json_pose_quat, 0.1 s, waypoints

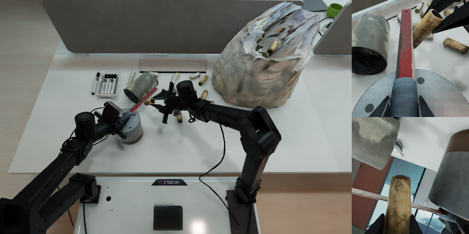R 348 67 142, 33 85 -42, -92 18 -35, 23. L 279 180 134, 72 -56 -41, -63 -78 -3, 26. Camera -158 -18 879, 51 -1 -86, 0 -100 1
{"right": {"position": [0.348, 0.067, 0.142], "rotation": [0.496, -0.606, 0.585, 0.210], "gripper": 0.023}, "left": {"position": [0.279, 0.180, 0.134], "rotation": [0.169, 0.789, -0.289, 0.516], "gripper": 0.026}}

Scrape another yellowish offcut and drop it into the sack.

{"right": {"position": [0.340, 0.058, 0.169], "rotation": [0.503, -0.604, 0.583, 0.204], "gripper": 0.000}, "left": {"position": [0.273, 0.180, 0.124], "rotation": [0.176, 0.799, -0.290, 0.497], "gripper": 0.000}}
